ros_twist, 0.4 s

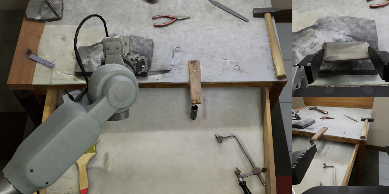R 420 -316 159, 92 29 -25, 30 -96 -1, 100. L 727 95 58, 73 2 -69, 2 -100 -1, 64. Camera 117 -9 859, 52 5 -85, 2 -100 -5

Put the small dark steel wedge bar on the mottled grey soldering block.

right_twist: {linear: {x: 0.000, y: 0.000, z: 0.000}, angular: {x: 0.00, y: 0.00, z: 0.00}}
right_gripper: {position: 0.100}
left_twist: {linear: {x: 0.067, y: 0.008, z: -0.032}, angular: {x: -0.02, y: 0.05, z: 0.18}}
left_gripper: {position: 0.023}
